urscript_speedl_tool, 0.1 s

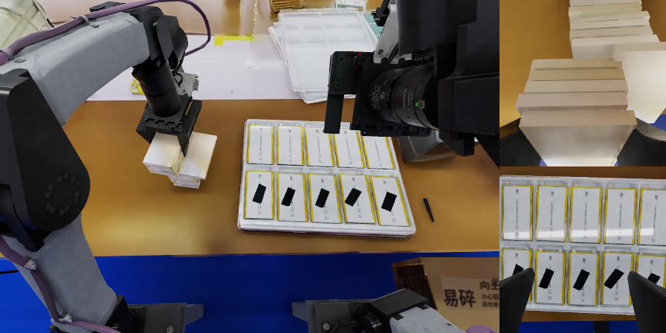R 170 309 247, 3 72 69, 100 0 -4, 86. L -168 458 288, -2 100 -4, 98 1 -18, 56. Camera 551, 0 89 46, 100 0 0

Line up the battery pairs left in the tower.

speedl(in_tool([0.000, 0.000, 0.000, 0.03, 0.00, -0.01]), a=5) # right
rq_move(1) # right
speedl(in_tool([0.001, 0.023, 0.061, 0.05, -0.15, 0.00]), a=5) # left
rq_move(123) # left
